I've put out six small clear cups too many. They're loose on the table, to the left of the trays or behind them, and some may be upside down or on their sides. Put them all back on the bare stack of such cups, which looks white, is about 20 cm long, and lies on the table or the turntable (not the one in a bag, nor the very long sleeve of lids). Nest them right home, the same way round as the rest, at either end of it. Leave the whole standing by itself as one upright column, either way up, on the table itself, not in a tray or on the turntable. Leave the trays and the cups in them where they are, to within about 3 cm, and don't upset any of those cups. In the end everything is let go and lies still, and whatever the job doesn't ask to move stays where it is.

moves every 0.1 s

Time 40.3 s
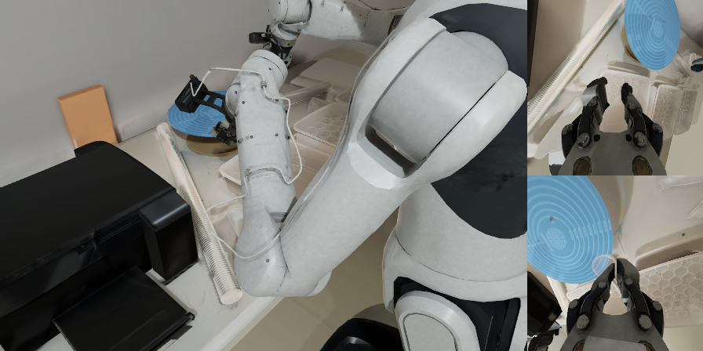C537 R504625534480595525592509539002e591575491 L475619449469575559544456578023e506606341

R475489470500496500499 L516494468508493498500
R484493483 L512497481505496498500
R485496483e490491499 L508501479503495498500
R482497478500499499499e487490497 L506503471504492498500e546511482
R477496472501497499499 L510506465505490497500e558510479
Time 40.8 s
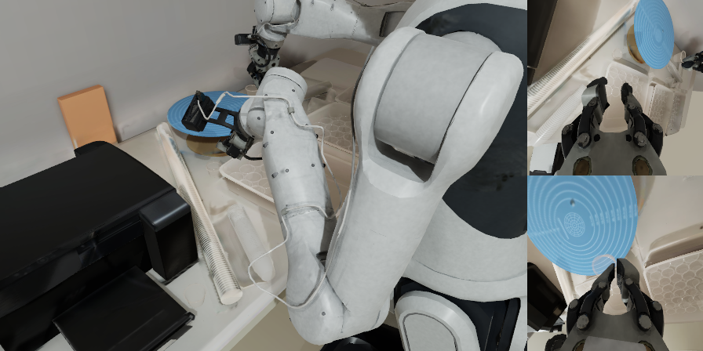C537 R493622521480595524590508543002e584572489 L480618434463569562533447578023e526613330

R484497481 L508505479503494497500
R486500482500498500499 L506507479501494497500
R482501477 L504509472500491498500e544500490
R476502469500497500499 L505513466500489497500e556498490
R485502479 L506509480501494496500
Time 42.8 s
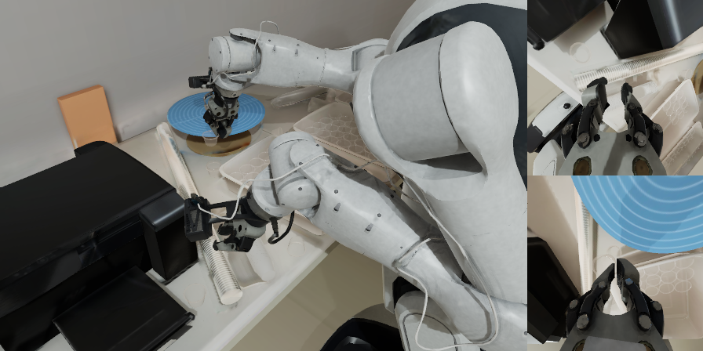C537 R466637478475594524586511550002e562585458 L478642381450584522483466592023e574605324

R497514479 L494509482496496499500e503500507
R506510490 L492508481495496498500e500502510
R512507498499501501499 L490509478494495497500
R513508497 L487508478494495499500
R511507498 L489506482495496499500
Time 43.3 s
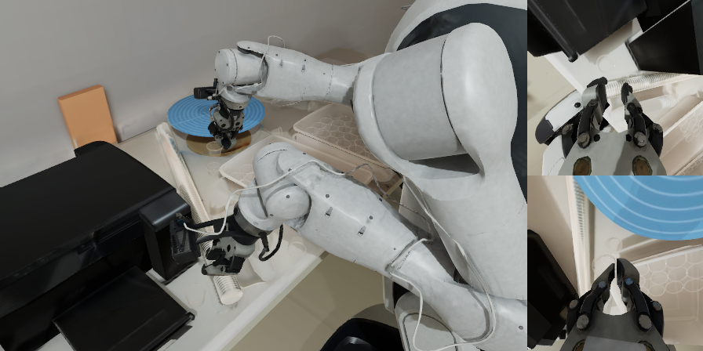C537 R470642473474594522586512549002e565592454 L474646370452587509475476594023e572607326

R507504498 L494504488496498499500
R503502500 L493502491497498500500e499502509
L493502492497498500500e499502511
L495501494
Re499503492 L496501495499499499500
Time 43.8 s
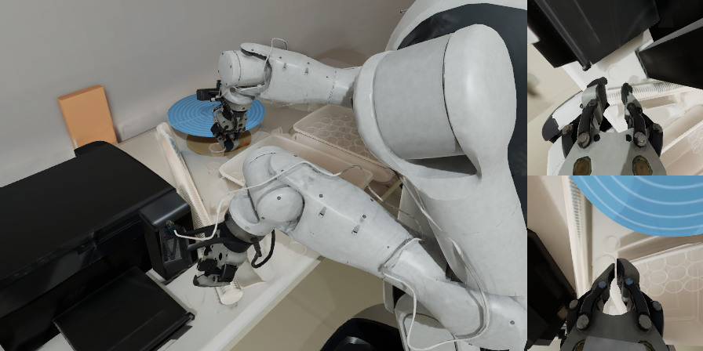C537 R471642474474594523586512549002e567594453 L471647365452588503472481594023e570608328

Re499504490 L496501495
R500502495 L495500496498499500500
R500501497 L497501496
L497501498499499499500
L496501496e498502506
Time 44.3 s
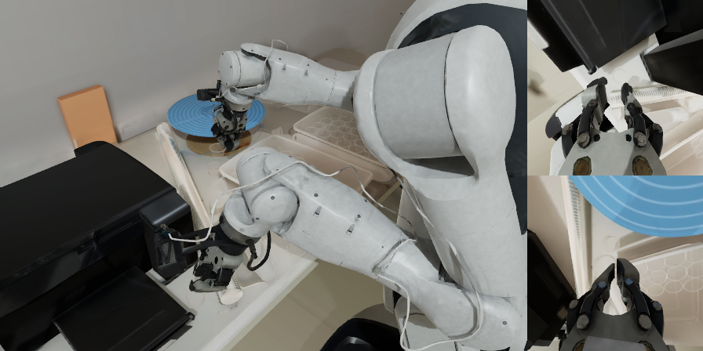C537 R471643474474594522586512549002e567595451 L469647363453588499470485594023e569609329

L497500499
Re499502494
Re499502494
R500501497
hold
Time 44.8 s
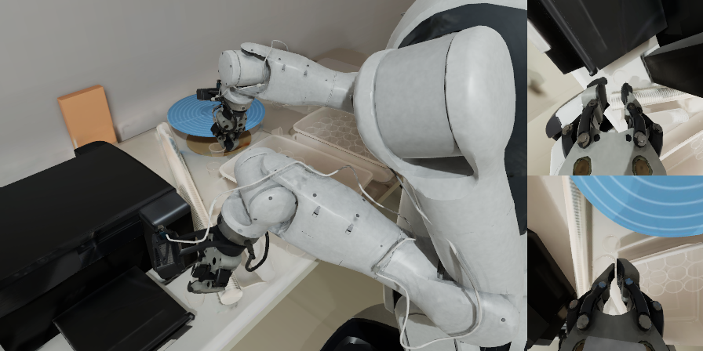C537 R471643473474594522586513549002e566595449 L469647362453588499469485594023e569609330

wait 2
R495506506 L496508502499504501500
R490511512 L492516504499508503500
R491517512 L493525501499507502500
R493520509 L497529497498505501500
R497520504 L499525497
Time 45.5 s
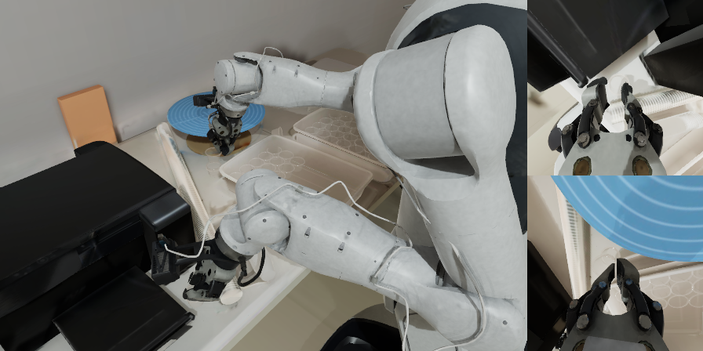C537 R467650478474594522586513549002e563591448 L466657364450586504480484597023e568608327

R499517502 L501520497
R499513500 L501513498e497500492
R499511500 L501510498e497500491
R499507500 L500505498500500500478
R500506500 L501503499500500500478
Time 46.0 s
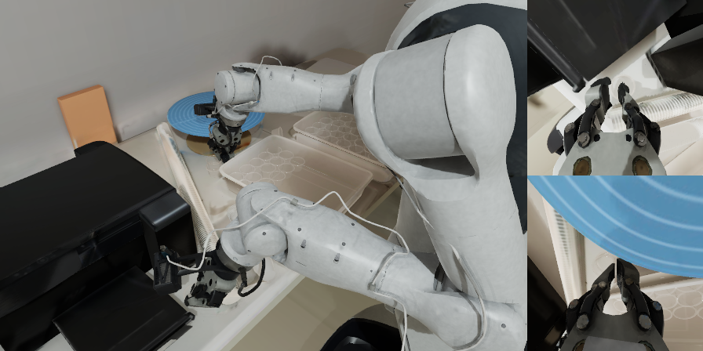C537 R467656479474594522586512549002e561590447 L466662364450586503480485597007e568608325

R499503500499500501515 L500501499500500500489
R499501499499500500516
R500500500500500500512
hold
R500496500 L501497499
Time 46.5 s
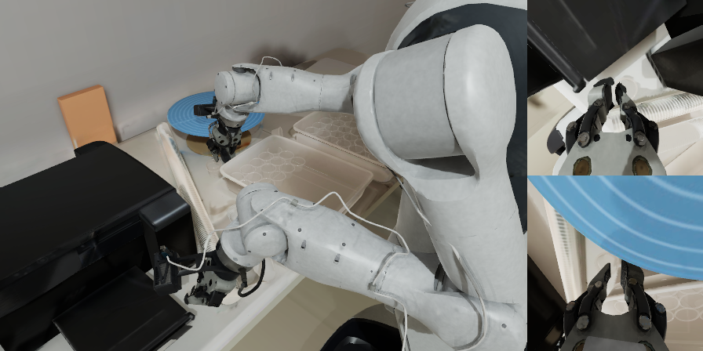C537 R467656478473594521586513549016e562590447 L466662364450587504480484597002e568608325

R501493500 L501493499
R501482501 L499479498
R501473502 L499469499
R509471501501494500507 L503469504500508499499
R519473499502488499507 L509473508500517498499
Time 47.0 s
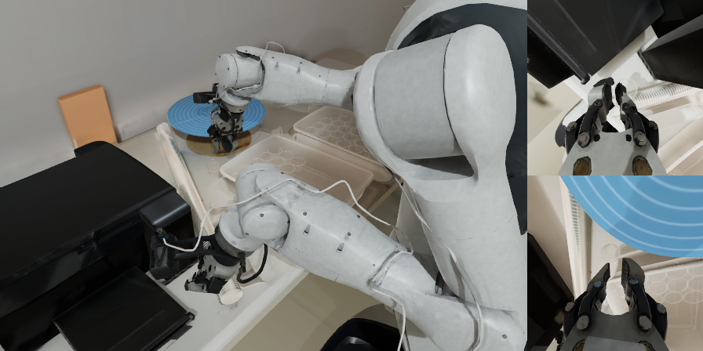C537 R470645477473594519583513554020e565592451 L468651365453588508488485598002e566609322

R530484497503487498510 L510478508500518498499
R533490495503486498507e535515535 L509482509500515498499
R529495495502488498500e531504542 L506486507500512499499
R531495500503489498508 L504489515501512501499
R533493497503487498507 L505490523501514501499
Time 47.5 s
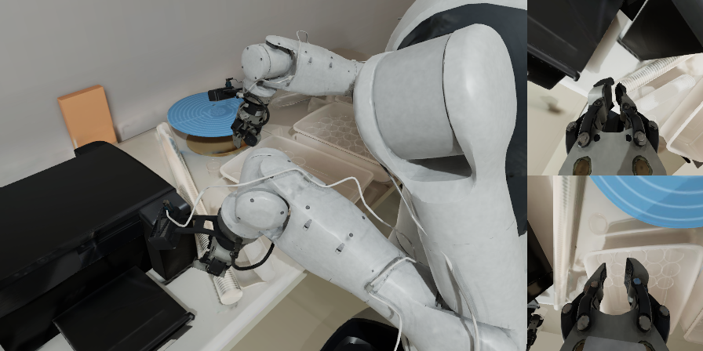C537 R485641473472595514569510571033e580596468 L472644371459589520513484598002e561608315

R530495501504488498500 L505492524501513501499
R529496497502488498507 L503492527501513502499
R532496494502487498507 L504494533501515502499
R530497497502489498505 L504495532501513502499
R530498496502489498508 L504495532501513502499e477504499
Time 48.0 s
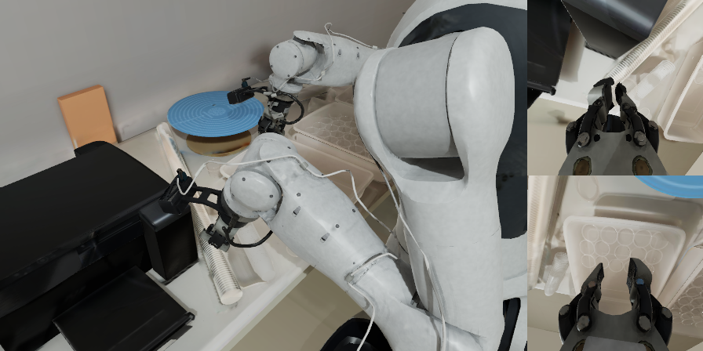C537 R500639470473596511553505585042e594592482 L474641386463587531537483591002e554611316

R533497495502487498507 L504495535501514502499e474504499
R530498494501488498500 L503496530501513502499
R531498495501489498507 L504495531501513502499
R534499493501488498507e527484517 L504495534501514503499
R531500494501489498500e524482517 L504495532502513502499
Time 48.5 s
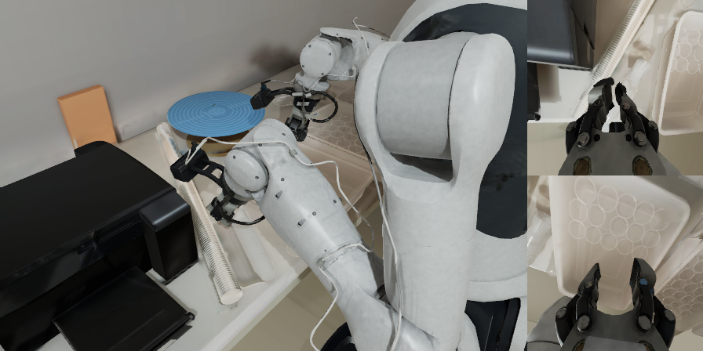C537 R516637466474596506533503594053e607587489 L476639403469586541558483579002e543613319

R530498497502489498500 L502495532501513502499e472502506
R532496495502487498500 L501495534501514502499e466501507
R531498494501489498500 L501495532501513502499
R526499495500492498500e518481511 L499496532501513502499
R522499496500493498500e514478511 L498497535501513502499
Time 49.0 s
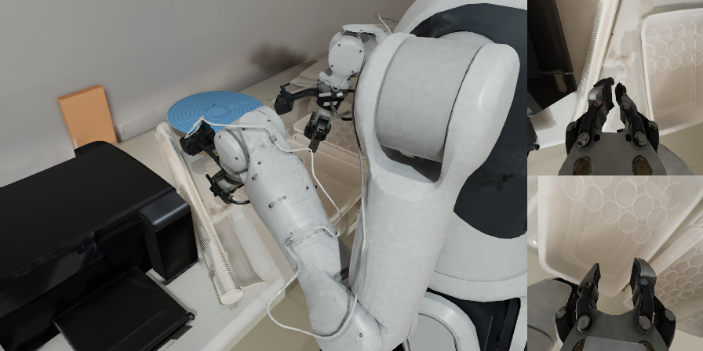C537 R529636463475597503516501599053e617581494 L478638418477584549575483564002e531613324

R519497500502493499500 L497497536500513502499e467496517
R511498499501496499500 L496498537500512501499e464494519
R504500500 L490499535500512502499
Re498486506 L490499535500512501499
Re497483507 L493499525500507501499
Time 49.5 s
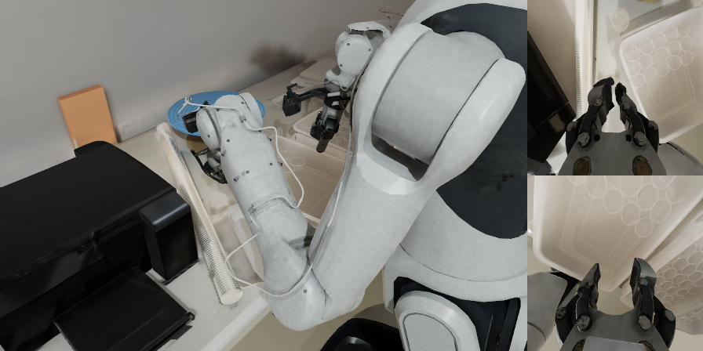C537 R533636462476597502509500600053e619575496 L474637437488584553588484545002e515610336

R501500504 L490500525499506501499e474490517
R500500502 L488503530498508500499e469485522
L481502532498509501499
Re498489504 L487501523499506500499
Re498487505 L489501524499506500499
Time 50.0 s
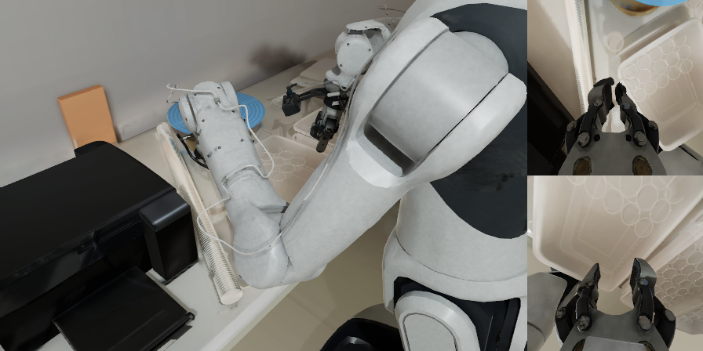C537 R533636462476597502509500600053e619572498 L469639449494585552592485535002e505605346

R501500503 L488503528499507499499e479482526
R501500502 L486502529499507499499e479479526
L486502521498505501499
L491503518499504500499
Re499490503 L494504515499503500499
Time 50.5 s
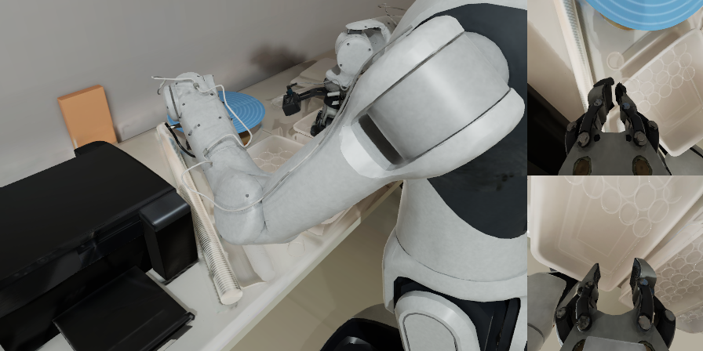C537 R534636462477597503510500600053e618570498 L463641462501586551596485524002e498597358

Re498489503 L495504512499502500499
R500499502 L496503510
L497503508500502500499
L498503506e493492504
L498502506e493492504
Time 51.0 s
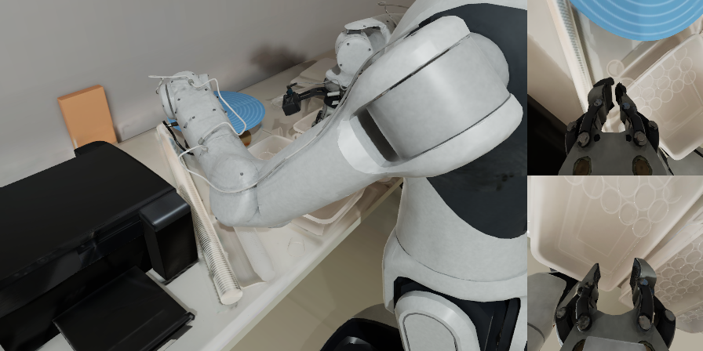C537 R534635462477597503510499600053e618567499 L462642466503586551596484522002e496594362

L495502503
Re499492502 L496502504499501500499
Re498491502 L499502505
R500500502 L500500505
L500500502
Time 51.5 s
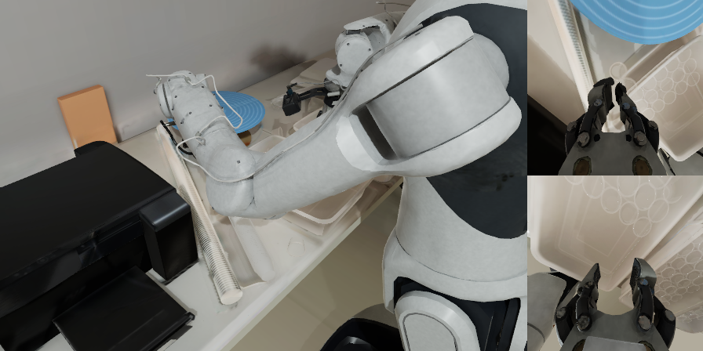C537 R534636462477597503510499600053e617565500 L460643467503587550596484521002e495591365

hold
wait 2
R497501491500496500500 L499505510
R495502483501492499500 L497510518
R492502472501487498500 L498514516
R490502466501485498500 L498517510
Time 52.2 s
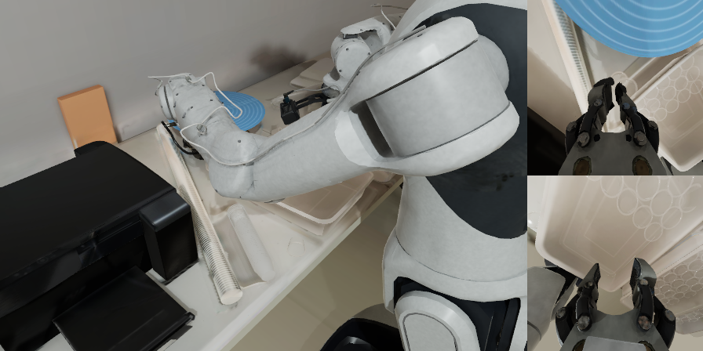C537 R532636454478598501497499600053e610566499 L459648473503586550597484521002e495588371

R491501472501488499500 L499516505
R491501472501488498500 L500513503
R490502469502486498500e464492494 L500511502
R491501472501488499500e467489494 L500509500
R492501474502488498500 L500507500
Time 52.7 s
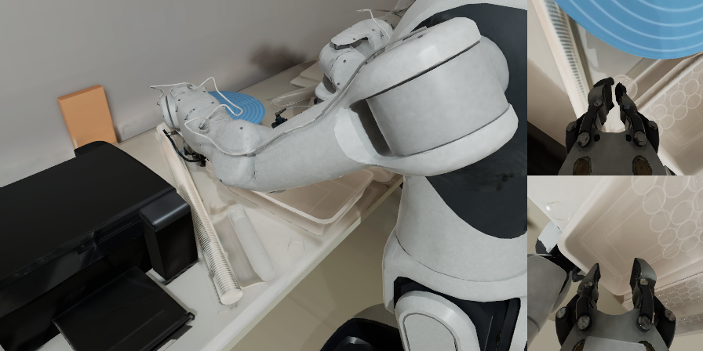C537 R528637439482598498475497597053e595564496 L459654474503587550597484521002e496586374

R490502469502486498500 L500506500
R491502471501487498500 L501505501
R491503473501488498500 L501503500500501500516
R490504469501486498500e466491483 L500500500500501500516
R492504471501488499500e469488484 L499500500500500501512
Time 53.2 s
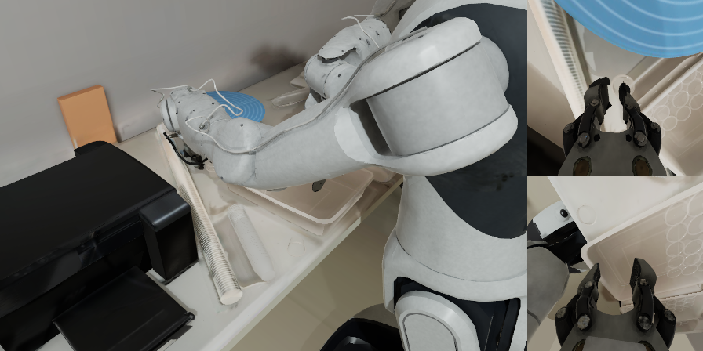C537 R524639423486599495453498588053e579563489 L459655474503587550597484520016e497585375

R492505474502488499500
R491507470502486498500
R493506473501488498500
R493509473501488498500 L500497499
R492513470501486497500e472495472 L500494499
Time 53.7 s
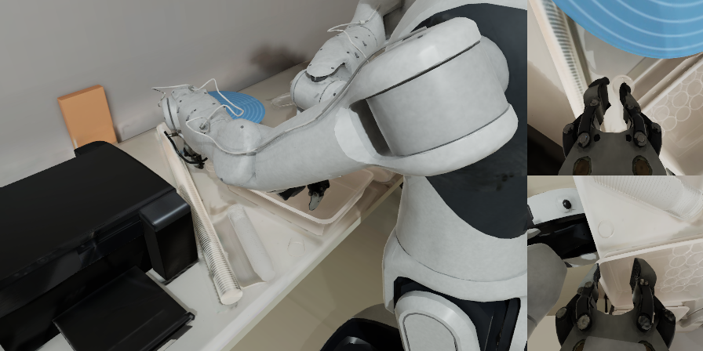C537 R520642412490599495436497577053e568562480 L459655474503587550597485520017e497586375

R493511473501488498500e475493474 L500494500
R493511480502490499500 L499484500
R493514480501490499500 L499473500
R496510486501494499500 L502468498503499495500
R499503495 L507471494506497489500
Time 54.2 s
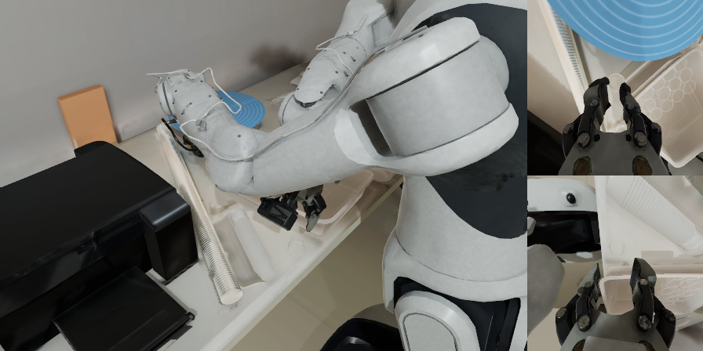C537 R517648400494600495424498565053e558562469 L461644474507585552596479521017e495587371

Re497491498 L511475486507496486500
Re497490498 L517476482507496485500
L510486488504497492500
L511488488504497492506
L519483483506497487506
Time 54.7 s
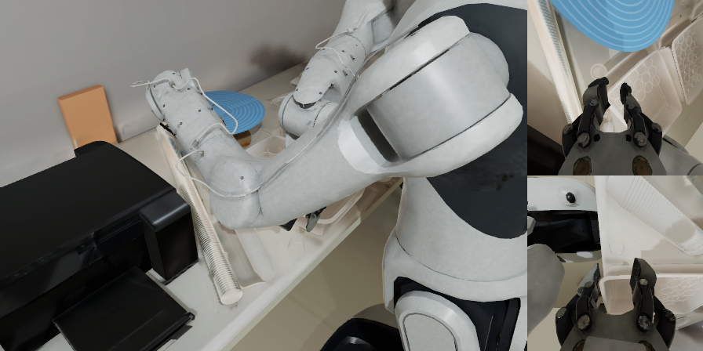C537 R517648400494600496424498564053e558559469 L468634467522577561588457523020e496594361

L511490486504497491500
L512491485504497492500
Re498492499 L520484481507497487500e504513471
Re498492499 L512491485504498491500e499507475
L511493484503497493500
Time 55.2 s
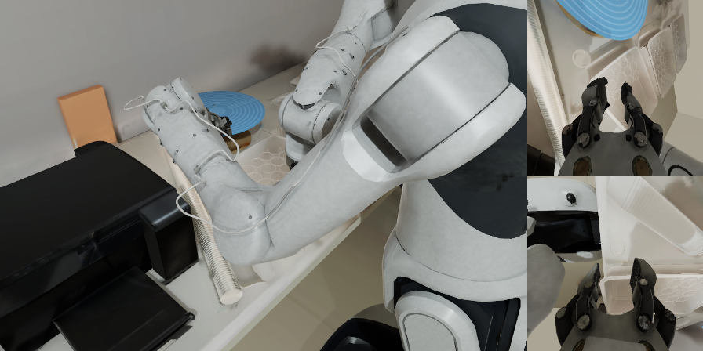C537 R517648400494600495424498564053e557558468 L474629460530567567578442523022e498600351

L520486484506497488500
L513492485504498491500
L509494487503498493500e499502478
L512490488504498492500e498501476
L510495487502498494500
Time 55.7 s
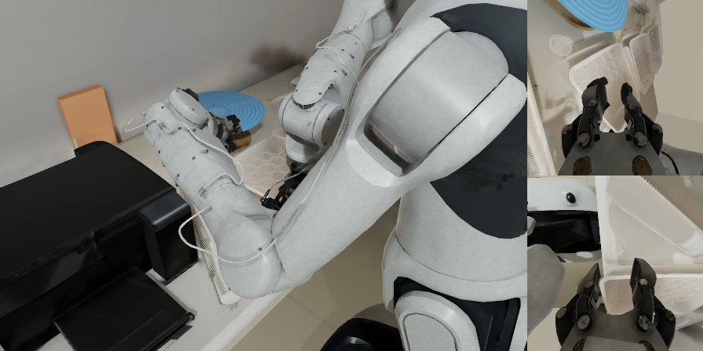C537 R517648400494600496423498564053e557557468 L483623453538555574566427520022e501603340

L510495490502498495500
L505495494502499496500
L504496495502499497500e496498488
L504496495501499497500e494496487
Re499494499 L504499494500500498500
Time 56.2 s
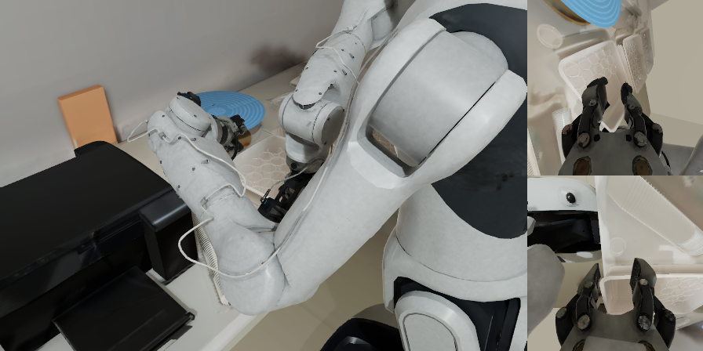C537 R517648400494600495424498564053e557557468 L486621450540550577560422519022e501604335

Re499494499 L504497496501500498500
L503497496501499497500
L502497496501499497500
L502497496501499498500e497497490
L501497497e495496491
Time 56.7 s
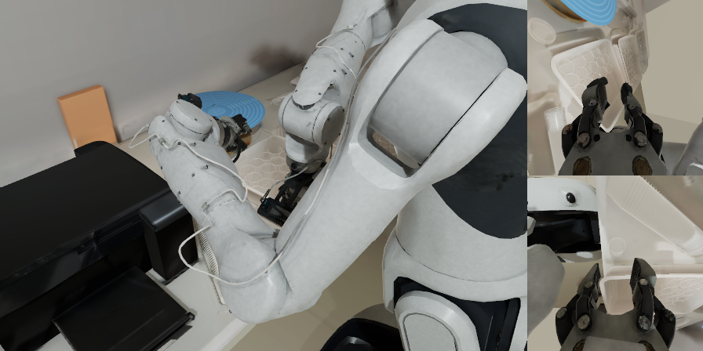C537 R517648400494600496424498564053e556556468 L488619448541547578557420519022e502604332

L501500498
hold
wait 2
R500511502
R501521504
R502528503
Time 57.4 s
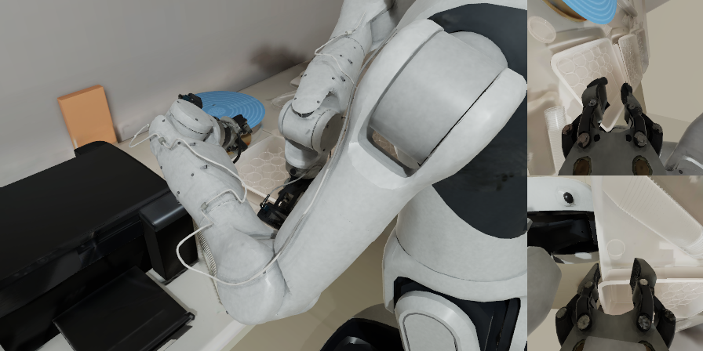C537 R517651401493600496424498565053e557558467 L488619448541547578557420519022e501604331

R502528501
R502523500
R502518500
R501513499e503513499 Le495496496
R501510499e503511500 Le494496496
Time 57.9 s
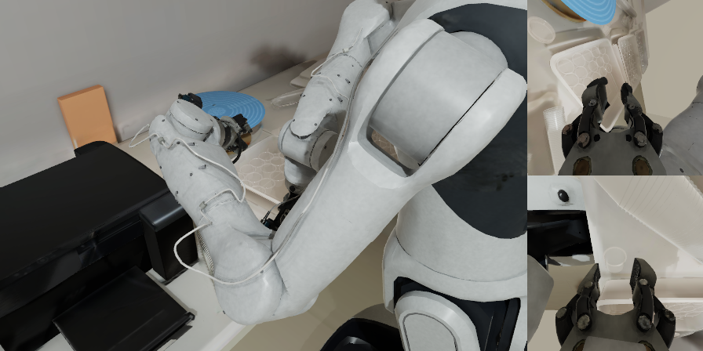C537 R517662401493600496423498564053e557564466 L488619448541547578556420518022e500603330

R501505498499500500469
R500502499499500500469
R501501500500500500480
R501500500500500500494
R501500500500500500494
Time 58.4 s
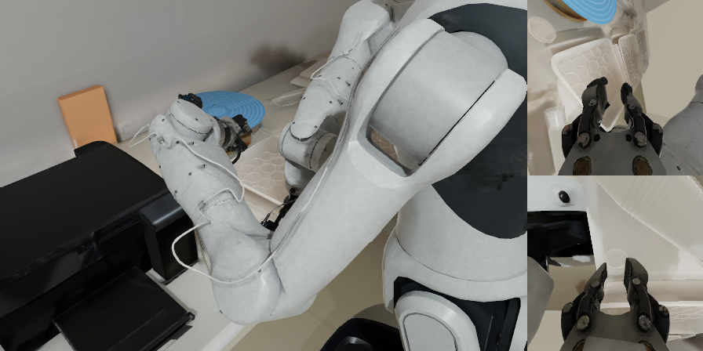C537 R517663401493600495424498564029e557565466 L488619448541547578557420519022e500602330

R500501500500500500494
R500497501500500500504
R500492501
R500479500
R499469500
R498471500494500504500
R498477501489501508500
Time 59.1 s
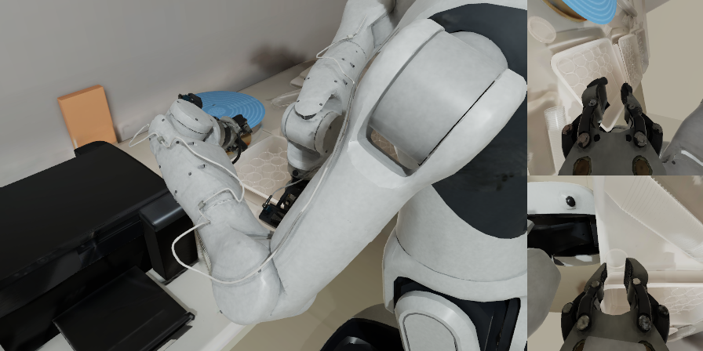C537 R517652401490599490424499565029e560561471 L488619448541547578557420519022e500602330

R500478505487501510500
R500476505486501511500
R500476508485501511500e540505537
R501476510485501511500e545508535
R502478511484502511500 Le496497497
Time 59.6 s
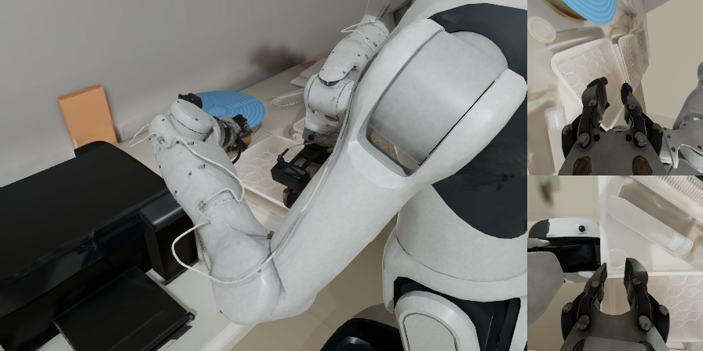C537 R517640404470589465425501566029e578561488 L488619448541547578557420519022e500602330

R503479512484501511500 Le496497497
R503481515485501510500
R502481516485502510500
R502482517485502511500 L496496491502499496500
R503483518486502511500 L492492483504498493500
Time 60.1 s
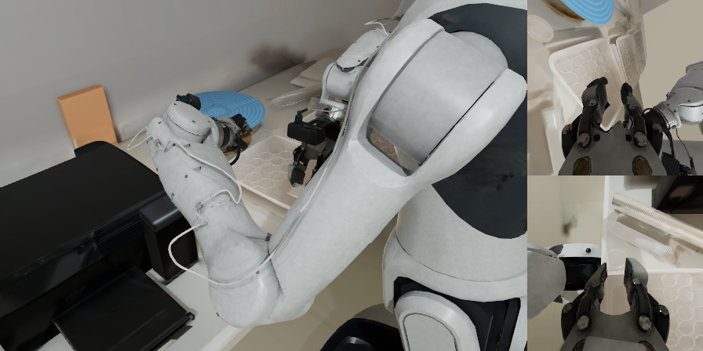C537 R518629411453568443425504566029e601562498 L487617446543544579553417517022e499602327

R503486517487502509500 L489490473504497491500
R503489515489502508500e535508502 L492487469505497489500
R502492514491502506500e528508501 L492488471504497490500
R502491514490501506500 L498488470504497490500
R501489515489501508500 L503486468505497489500
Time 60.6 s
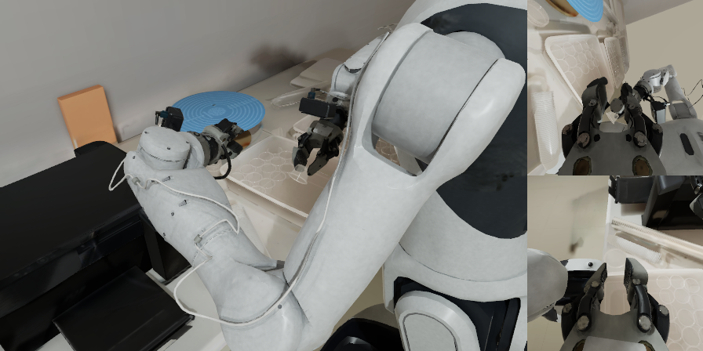C537 R520623418444547432425507566029e616565500 L485610432546528585535407511022e505602316

R501492515491502507500 L504489470504497490500
R502492514491502507500 L512492473504497490500e519498470
R502490514490501508500 L521493474505497489500e526498469
R502492514491501506500 L523497477504497490500
R502492514491501506500 L527502486504497490500
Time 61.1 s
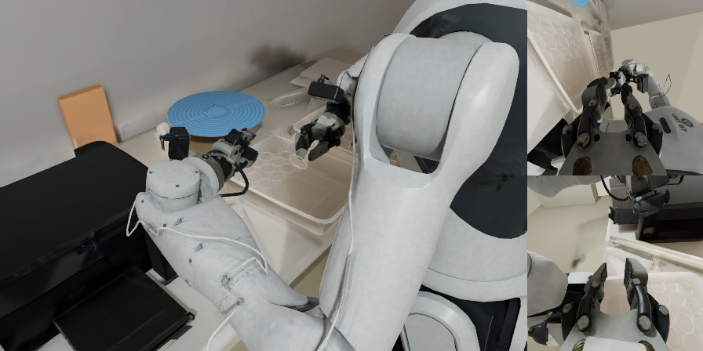C537 R521617425438526426425508566029e624566499 L493606420545512589517402505022e516602303

R502490515490501507500 L532506493505497489500
R501492514491501506500 L532507495505497489500
R501493513491501506500 L529510499505497489500
R502492511492501506500 L526512503504498490500
R502495510493501505500 L522512504503498491500
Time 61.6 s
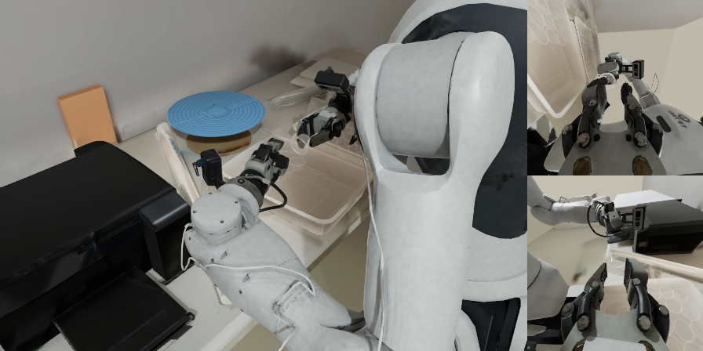C537 R521612431435506424425510565029e626568498 L507610419541497591499400497022e531605300

R501495508494501504500 L517510504503498493500
R501498505497501502500 L512507502502499496500
R501497503498500502500 L509507502502499496500
R501496503497500503500 L508506503502499496500
R501497503497500502500e503506497 L508506503501499496500
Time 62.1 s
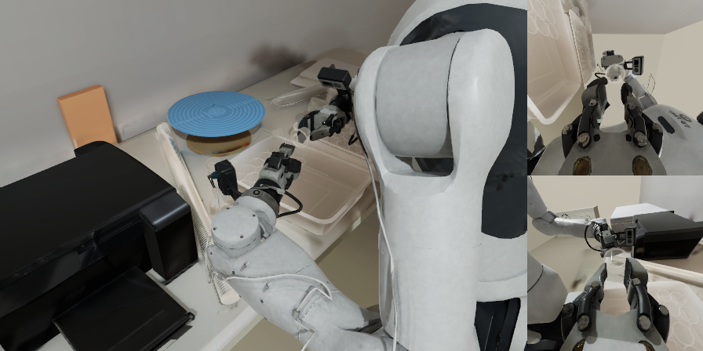C537 R522610434434498425425511565029e627569498 L512613420539491591492401493022e537606301

R501499502 L506504503
R500499503499500501500 L505504502501499498500
R501499503499500502500 L505504502
R501498502498500502500 L505504502501499498500
R501498501 L505504502501499497500
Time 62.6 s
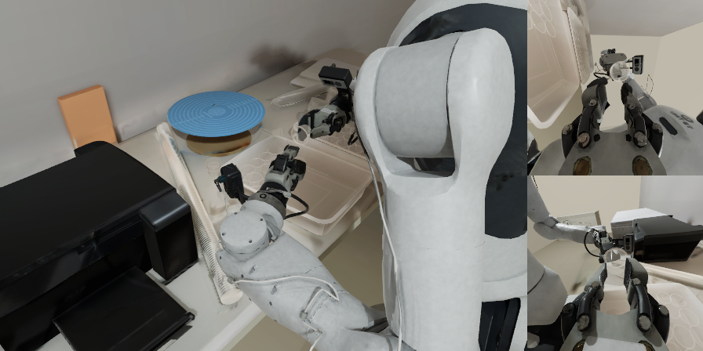C537 R522609435434493425425511565029e627571497 L515615422538488592489401491022e539606302

R500499501499500501500 L504503501
L502502501
hold
hold
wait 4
L498498509
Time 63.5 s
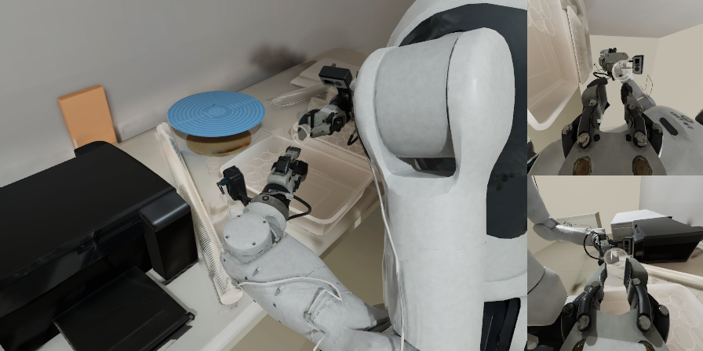C537 R522608435434492425425511565029e627571497 L516616423537487592487401491022e540607303

L496496517
L497496513
L502498511
L505499513
L506498513
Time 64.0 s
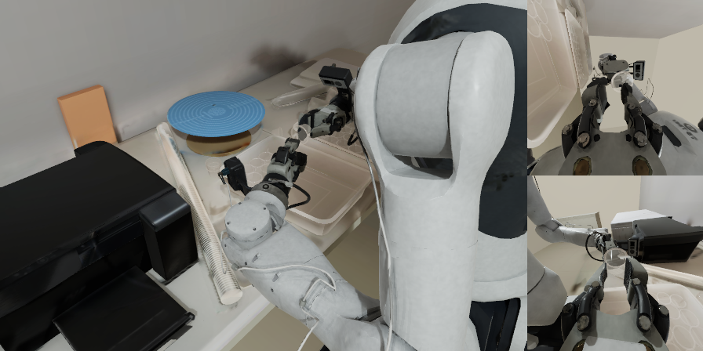C537 R522608435434492425425511565029e627571497 L516615430537487592487401491022e539609307

L504499508
L504499506
L504500506
L504499506
L503499505
